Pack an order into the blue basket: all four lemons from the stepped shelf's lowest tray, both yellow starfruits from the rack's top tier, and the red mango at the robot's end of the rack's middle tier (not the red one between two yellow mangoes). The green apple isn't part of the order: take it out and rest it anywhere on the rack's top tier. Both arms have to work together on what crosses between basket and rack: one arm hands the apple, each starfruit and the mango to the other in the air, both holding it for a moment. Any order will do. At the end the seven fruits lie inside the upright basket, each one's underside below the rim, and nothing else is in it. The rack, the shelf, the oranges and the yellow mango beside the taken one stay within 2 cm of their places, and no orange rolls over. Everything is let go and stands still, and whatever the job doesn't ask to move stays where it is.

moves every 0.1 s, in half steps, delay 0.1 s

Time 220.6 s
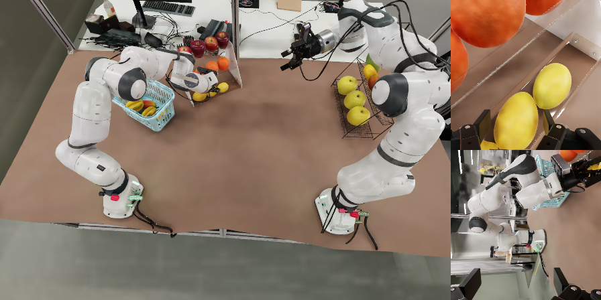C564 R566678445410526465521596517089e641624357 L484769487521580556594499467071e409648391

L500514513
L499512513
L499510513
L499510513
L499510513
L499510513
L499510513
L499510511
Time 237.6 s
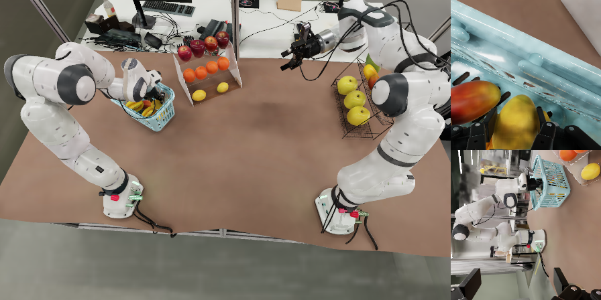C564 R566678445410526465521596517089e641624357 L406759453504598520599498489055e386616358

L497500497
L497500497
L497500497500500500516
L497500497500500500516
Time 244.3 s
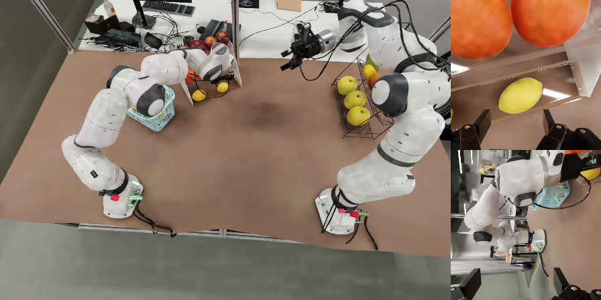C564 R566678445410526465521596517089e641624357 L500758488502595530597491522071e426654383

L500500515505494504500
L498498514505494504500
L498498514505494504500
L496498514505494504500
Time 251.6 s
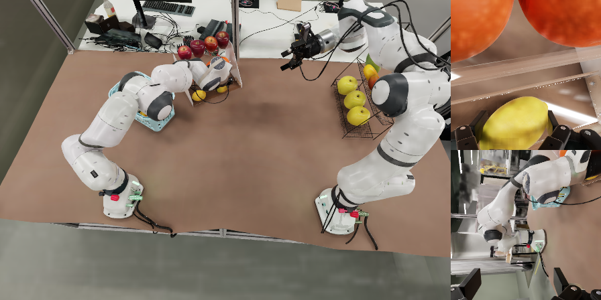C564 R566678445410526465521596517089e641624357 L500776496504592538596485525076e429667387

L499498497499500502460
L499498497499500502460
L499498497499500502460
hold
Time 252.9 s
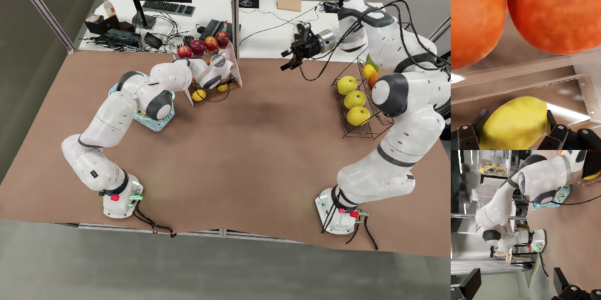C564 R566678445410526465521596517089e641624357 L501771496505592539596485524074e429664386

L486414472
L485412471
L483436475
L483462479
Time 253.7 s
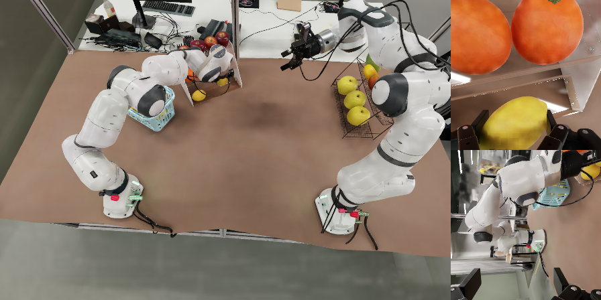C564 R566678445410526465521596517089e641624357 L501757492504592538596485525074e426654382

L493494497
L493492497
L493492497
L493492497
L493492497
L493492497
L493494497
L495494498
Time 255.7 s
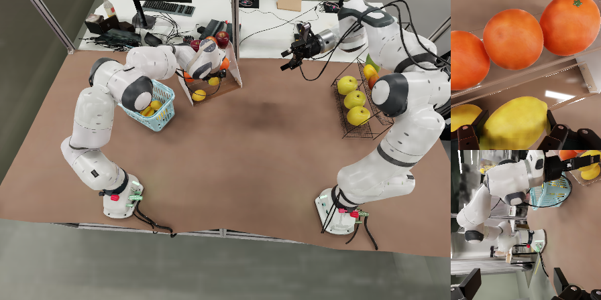C564 R566678445410526465521596517089e641624357 L488749485503594533599492513074e418640378

L446462449487516500490
L438458448487518500490
L454466461489512499490
L449462462490512498490
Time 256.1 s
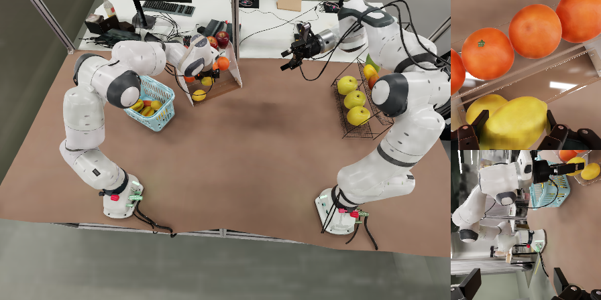C564 R566678445410526465521596517089e641624357 L479744479503596527600495506074e411633374

L447460458490514498490
L439456455490516498490
L454464466492510499490
L450462464493510497490
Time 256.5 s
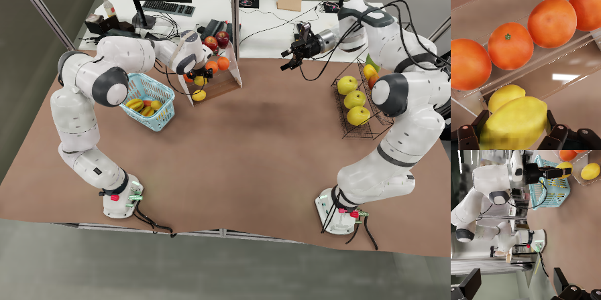C564 R566678445410526465521596517089e641624357 L470738474504597523600496500074e404626370

L447460463493512497490
L438458458492514499490
L452466470495510498490
L448464470495510498490
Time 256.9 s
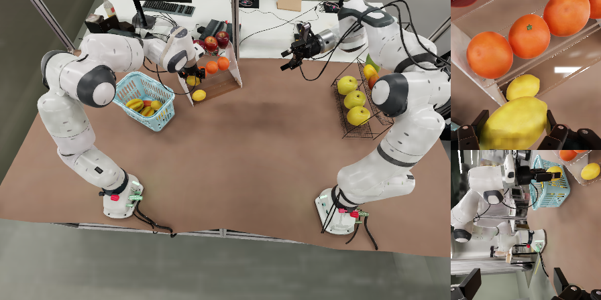C564 R566678445410526465521596517089e641624357 L460734469504598520600497494074e398621365

L445464466495510498490
L436462462495512498490
L455468473495508496490
L450468471497508497490
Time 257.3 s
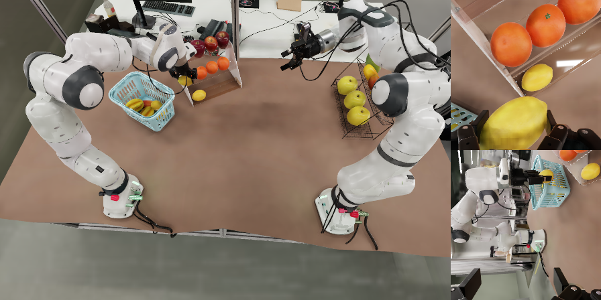C564 R566678445410526465521596517089e641624357 L451730465504599517599498489074e393617359

L446468469497510497490
L434466466495510496490
L452470476497508497490
L445470475498508495490
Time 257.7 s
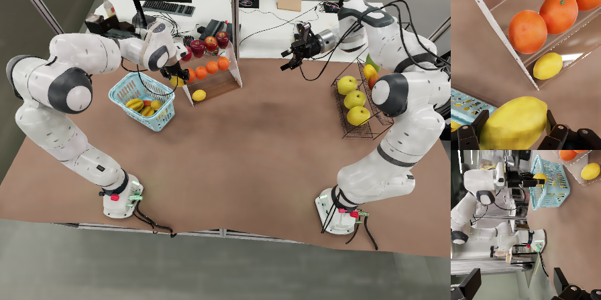C564 R566678445410526465521596517089e641624357 L441726460504599514599498485074e387614352

L442470473498508495490
L431470469498510495490
L448474479500506496490
L445474477500506496490
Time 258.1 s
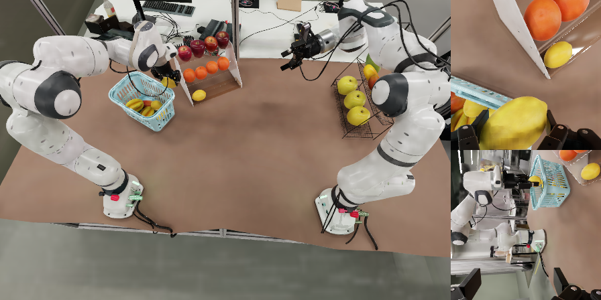C564 R566678445410526465521596517089e641624357 L431724455505599512598497481074e383612346

L440474473500508496490
L431474469500508496490
L448476479500506496490
L445476475502506495490
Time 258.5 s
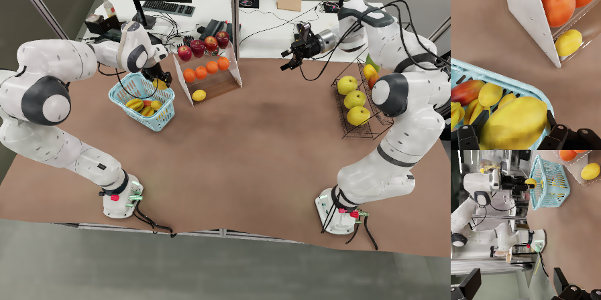C564 R566678445410526465521596517089e641624357 L421722450506599511597497477074e378611339

L442478473502508495490
L431478469502508495490
L448480479502506496490
L445478477502506495490
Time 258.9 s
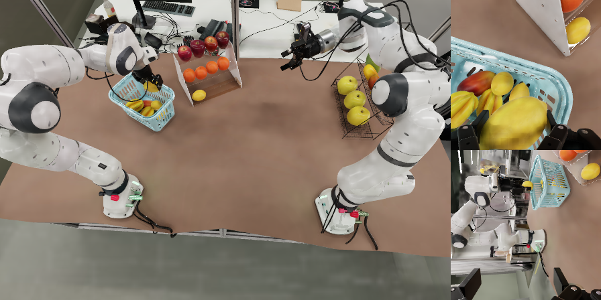C564 R566678445410526465521596517089e641624357 L411721445507599510596496474074e374610331

L441480475502506495490
L428482470502508495490
L445482481502504495490
L442480478504506495490
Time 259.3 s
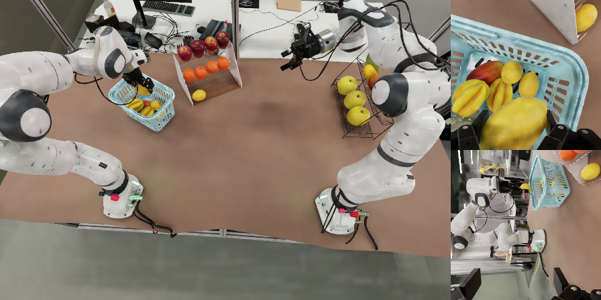C564 R566678445410526465521596517089e641624357 L401721439509599509595494470074e370611324

L442480478504506495490
L438482476505506498490
L441482480505506498490
L448482485505504498490
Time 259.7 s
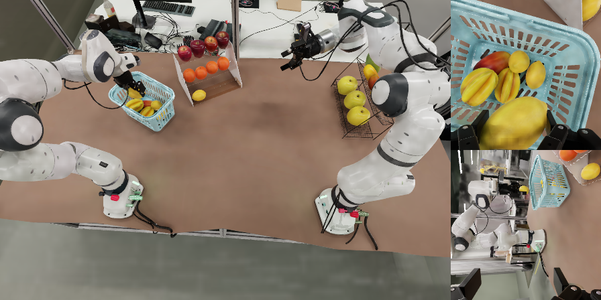C564 R566678445410526465521596517089e641624357 L393721434511599509594492468074e367612317

L454482490504504500490
L460482497505504502490
L464482501505504502490
L467482505505502502490
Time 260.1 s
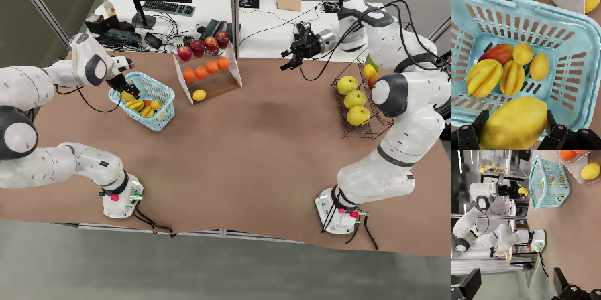C564 R566678445410526465521596517089e641624357 L388721430513599509593491466074e365613312

L469482506
L469482506
L468482507504502502490
L470482508
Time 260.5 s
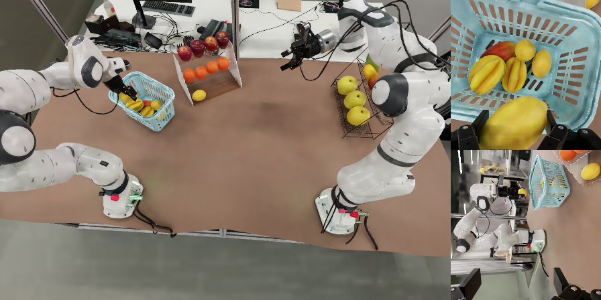C564 R566678445410526465521596517089e641624357 L385721428514599510593490465074e364614309

L475480513
L478480514
L482480516505500504490
L484482517505500504490
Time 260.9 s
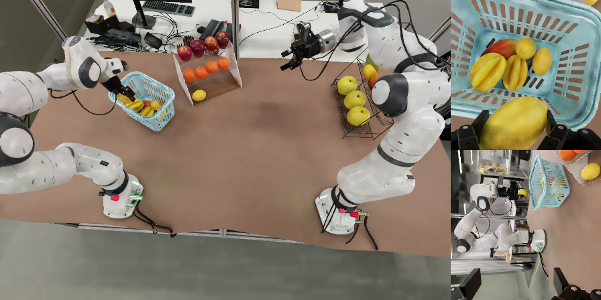C564 R566678445410526465521596517089e641624357 L384721427515598510593490464074e363615308

L483482519505500504490
L485482519
L484482521
L484482521
L484482521
L484482521
L484482521
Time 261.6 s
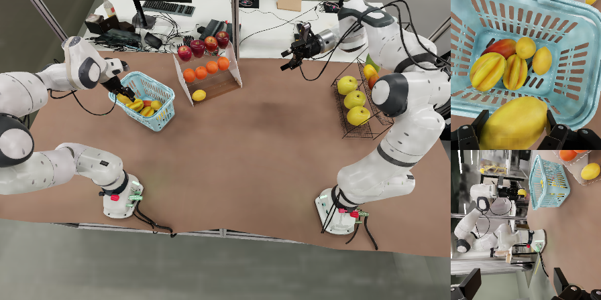C564 R566678445410526465521596517089e641624357 L384721426515598510593490464074e363615307

L486482520
L490486517
L494492513
L499496508
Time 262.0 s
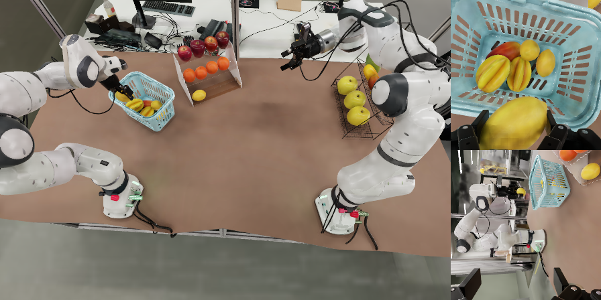C564 R566678445410526465521596517089e641624357 L382719428514598512593491464074e363615307

L499496508
L499496508
L499496508
L499496508
L499496506
L499498506
L500500504
hold
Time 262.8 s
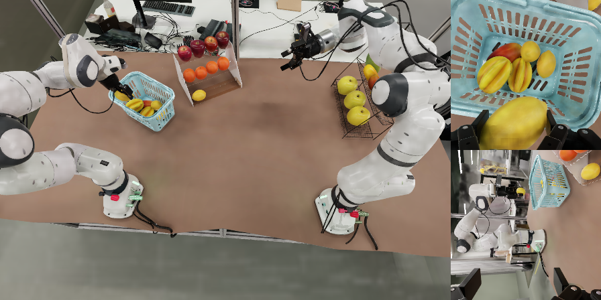C564 R566678445410526465521596517089e641624357 L382718429513598512593492464074e363615307

hold
hold
hold
hold
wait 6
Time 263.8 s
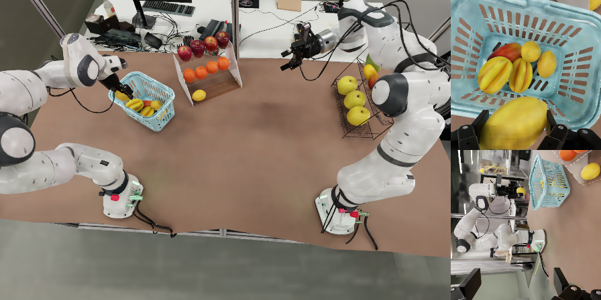C564 R566678445410526465521596517089e641624357 L382719429513598512593492464074e364614308

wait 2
L519520502493490506490
L537542506487480509490
L553562509481470513490
L563576516477464516490
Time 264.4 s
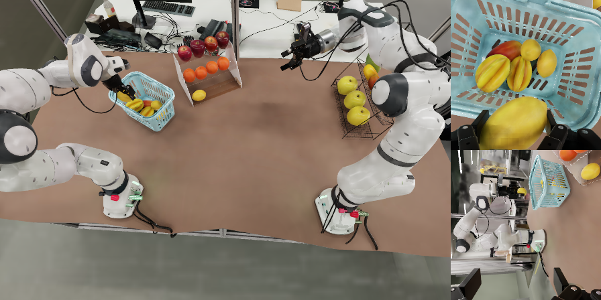C564 R566678445410526465521596517089e641624357 L384721428510599509594493468074e366613311

L553568520483468514490
L551572523483468514490
L549574522483464514490
L542564519486468511490
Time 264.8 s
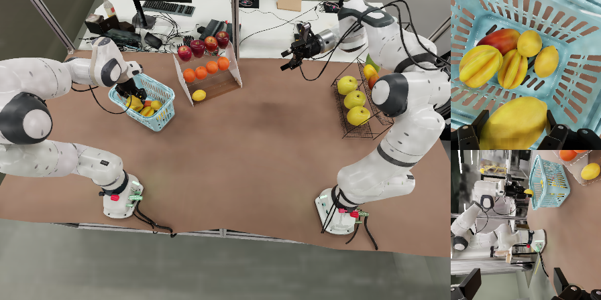C564 R566678445410526465521596517089e641624357 L392731429501600499598498483074e372611324

L531574519491476509490
L519584515496482505490
L512592512498486504490
L507570508499490502490
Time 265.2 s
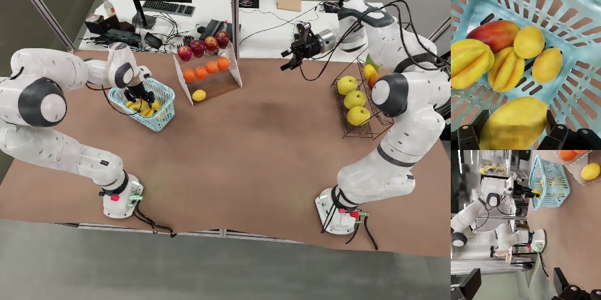C564 R566678445410526465521596517089e641624357 L396742430497600493600502493074e376611337

L506566505501492503490
L506560505504494502490
L506556505504494500490
L504552502504494500490
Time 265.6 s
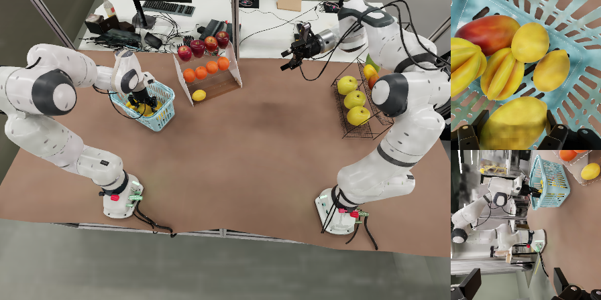C564 R566678445410526465521596517089e641624357 L397753431496600491600503494074e379612346

L503544499504494500490
L503532497504494500490
L503526497504494500490
L503522497504496500490
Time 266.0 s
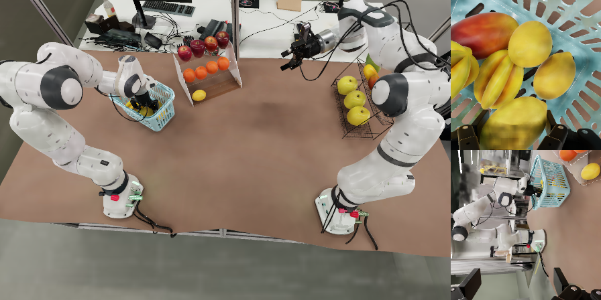C564 R566678445410526465521596517089e641624357 L397759432496600491600503494074e380613351

L503520497504496500490
L504520495
L502522495503496499490
L502520495503496499490
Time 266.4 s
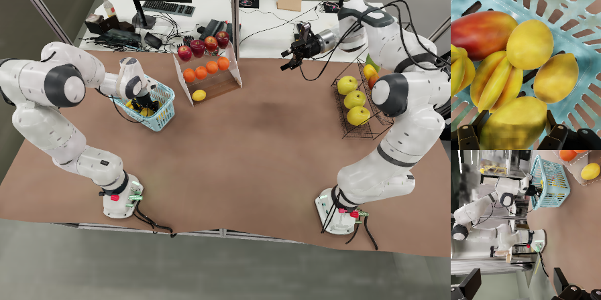C564 R566678445410526465521596517089e641624357 L397762432496600491600503494074e381614354

L502514495504494500490
L503508497504494500490
L503502497504494500490
L503500497504496500490
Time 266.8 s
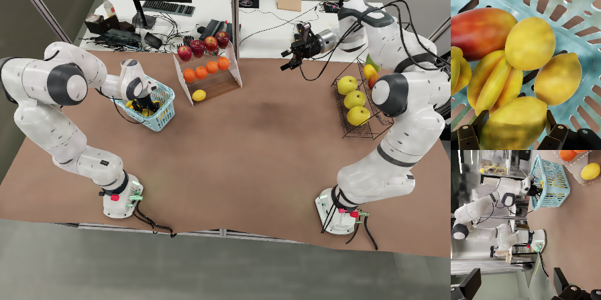C564 R566678445410526465521596517089e641624357 L397764432496599491600504495074e382615356

L503500497505496498490
L503500497505496498490
L503500497504496500490
L503500497504496500490
L503500497504496500490
L503500497504496500490
L503500497504496500490
L502500495
L502500495
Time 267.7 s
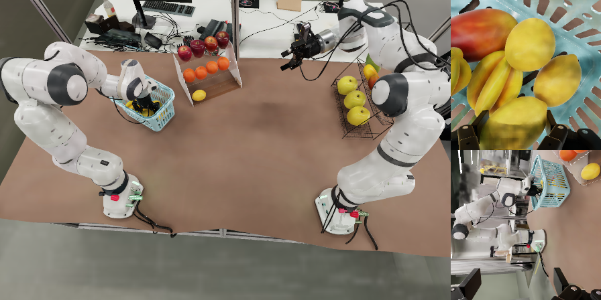C564 R566678445410526465521596517089e641624357 L397764432496600492600504496074e382615356

L501500494
L501500494
L501500494
L501500494
L501500494501500498516
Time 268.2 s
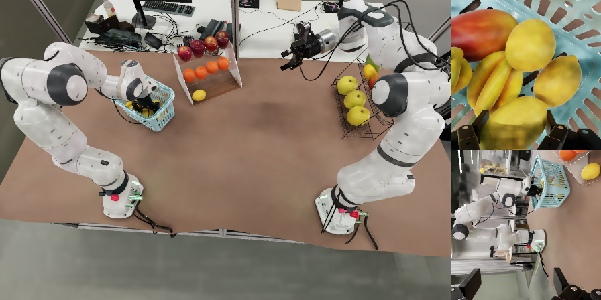C564 R566678445410526465521596517089e641624357 L397764432496600492600504496074e382615355

L501500494501500498516
L501500494500500500516
L502498496500500500510
L501496498
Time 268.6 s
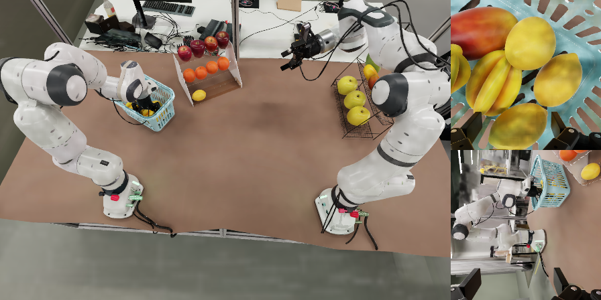C564 R566678445410526465521596517089e641624357 L397765431496600493600503496089e382614355

L500494500
L500494500
L499494502
L499494502
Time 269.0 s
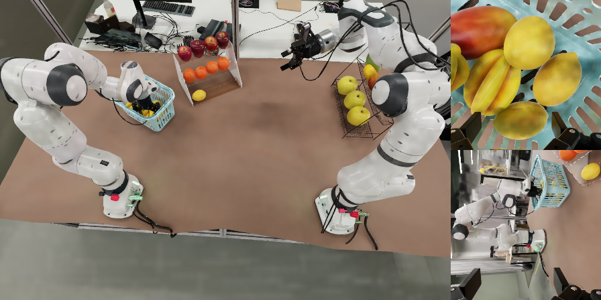C564 R566678445410526465521596517089e641624357 L397765431496600493600503496090e381614355

L499494502
L499494502
L499462502
L499428502
L498388499
L499358497
L498338495
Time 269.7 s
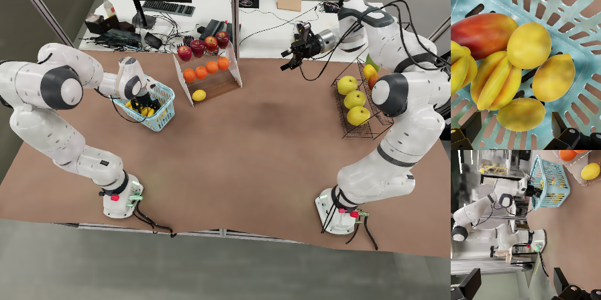C564 R566678445410526465521596517089e641624357 L397757432497600493600503496090e380613349

L498330495
L513356506495516502500
L527384519491530505500
L543420531488544508500
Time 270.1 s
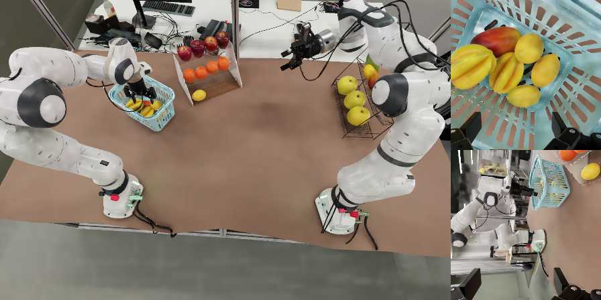C564 R566678445410526465521596517089e641624357 L398735433496600494600503494090e376610335

L556446541485552509500
L563466546484556510500
L567480550482556510500
L573490553482556511500
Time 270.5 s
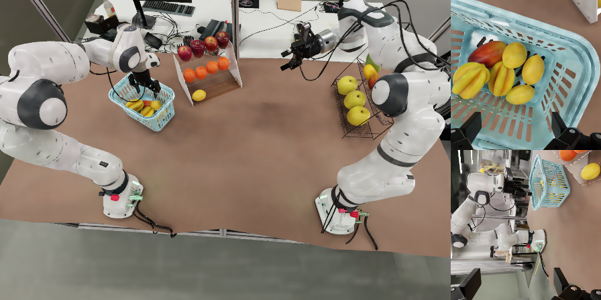C564 R566678445410526465521596517089e641624357 L406725437491599493596507471090e378611337

L576496554482556511500
L581500554482558511500
L583504555482558511500
L558504542483542508500
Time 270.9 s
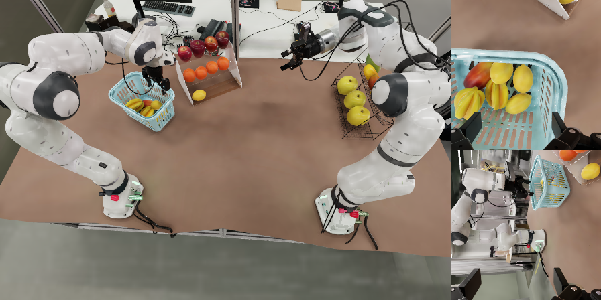C564 R566678445410526465521596517089e641624357 L418724443483598492584510447090e383612346

L558508542483540508500
L562510542482544510500
L548506535485536509500
L560510536485538509500
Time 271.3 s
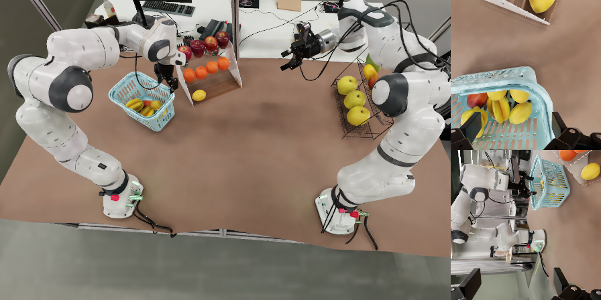C564 R566678445410526465521596517089e641624357 L428725448478597492572511431090e389615355

L569514538484544510500
L553512533485536509500
L561518534484538510500
L566522539482542510500
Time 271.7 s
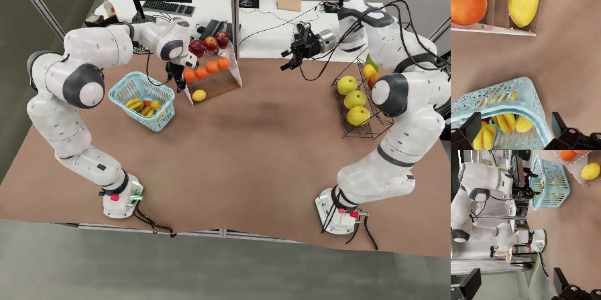C564 R566678445410526465521596517089e641624357 L438726452473596493558511419090e394619362

L552518535485536509500
L560522536484538510500
L566526539483542512500
L553520533484536510500
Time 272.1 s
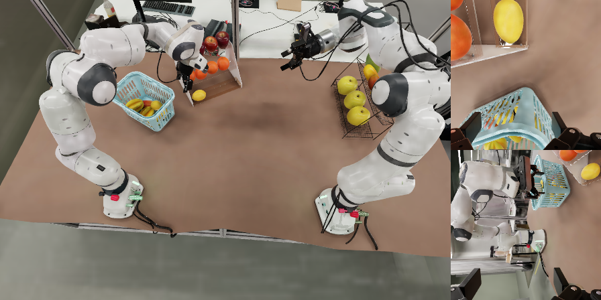C564 R566678445410526465521596517089e641624357 L447729456468594495542510410090e400624369

L561526534484538510500
L564532538483542512500
L550526534484534510500
L557532535483538512500
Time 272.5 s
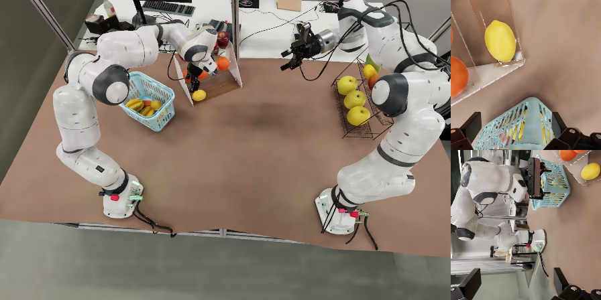C564 R566678445410526465521596517089e641624357 L456733459463593499525509403090e407631375

L561536539483542514500
L544528533485534513500
L548534535484536515500
L549540538484542517500
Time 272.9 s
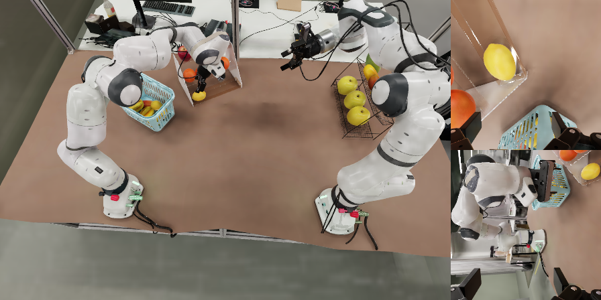C564 R566678445410526465521596517089e641624357 L465737463458591503507506400090e414639380

L552546541483548519500
L553554544482550520500
L544558544481550522500
L530558545481548522500
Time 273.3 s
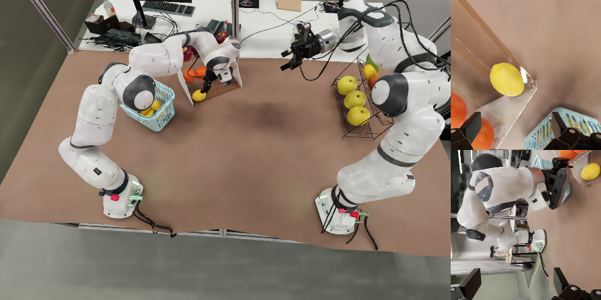C564 R566678445410526465521596517089e641624357 L473743468452587510484502401090e421649383

L516544538485536518500
L496538529488522512500
L481528522490512508500
L474524519490508507500
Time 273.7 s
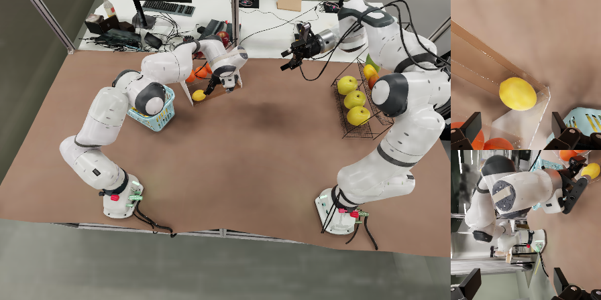C564 R566678445410526465521596517089e641624357 L477750471448584515468497405090e427658385

L475520517491506505500
L475522515491506505500
L478524514492506503500
L478526514492506503500
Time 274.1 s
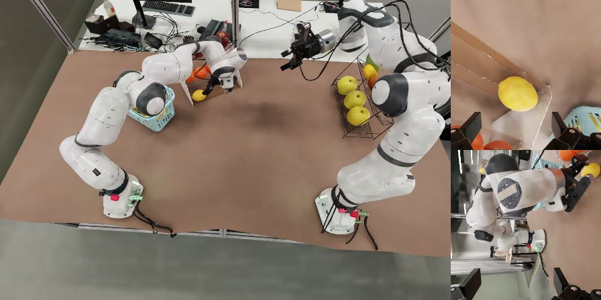C564 R566678445410526465521596517089e641624357 L475753472447583515467496406090e427660386

L478526514492506503500
L479524512492506503500
L481518509492506503500
L483514508493506501500
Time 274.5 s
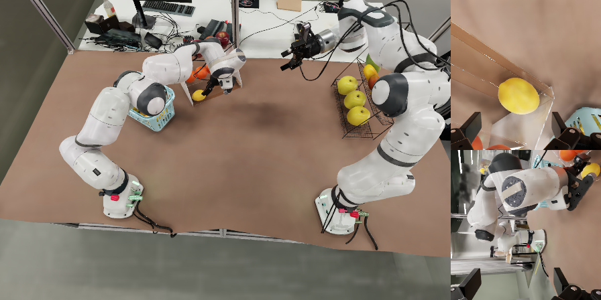C564 R566678445410526465521596517089e641624357 L474755473447583515467495406090e427661386

L483510508495506502500
L484508506494506504500
L482508505492506503500
L483508503492506503500
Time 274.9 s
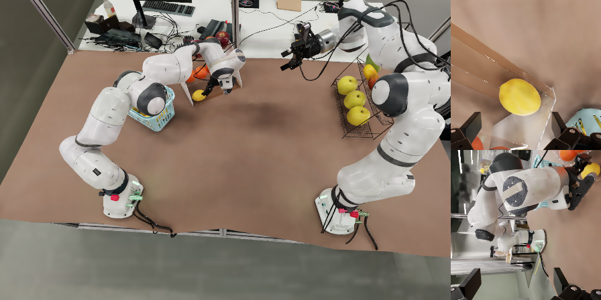C564 R566678445410526465521596517089e641624357 L474755474447583515466496406090e427661387

L483508503492506503500
L483508503492504503500
L483508503492504503500
L483508503492504503500
L483508503492504503500
L483508503492504503500
L485508504495504502500
L488506501
L494502499
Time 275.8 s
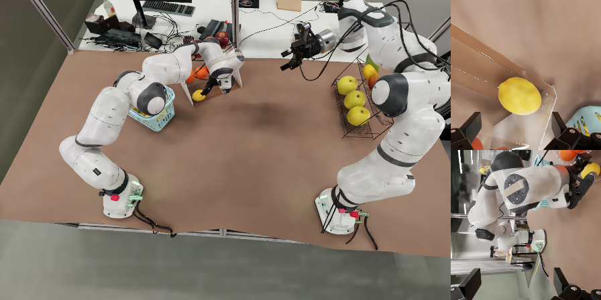C564 R566678445410526465521596517089e641624357 L473756474447583514464493407090e426661387

hold
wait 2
L489522504
L477542512
L477542512500498500500
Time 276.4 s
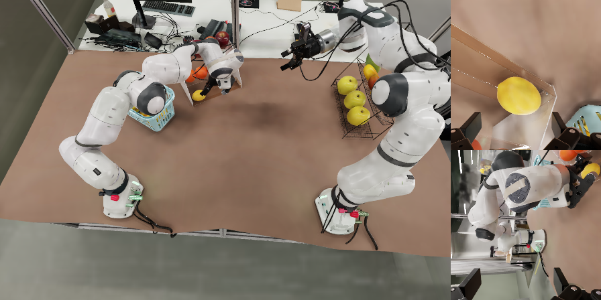C564 R566678445410526465521596517089e641624357 L472757474446583514464493407090e426661387

L474548514
L475544513
L477542512
L485528509
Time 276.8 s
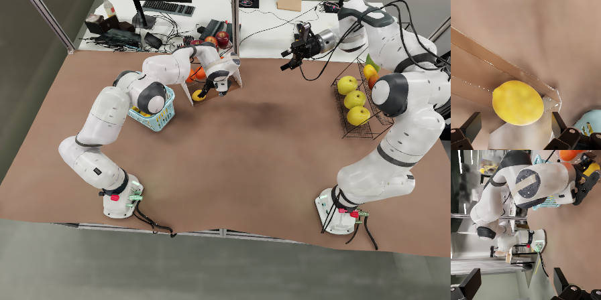C564 R566678445410526465521596517089e641624357 L467764476446583513464491407090e425663389

L488522508
L490520507
L490518507
L490518507
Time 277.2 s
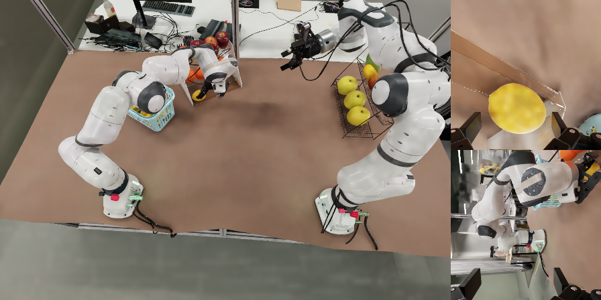C564 R566678445410526465521596517089e641624357 L465768477446583513464491407090e424663390

L490518507
L490518507
L490520507
L492518507
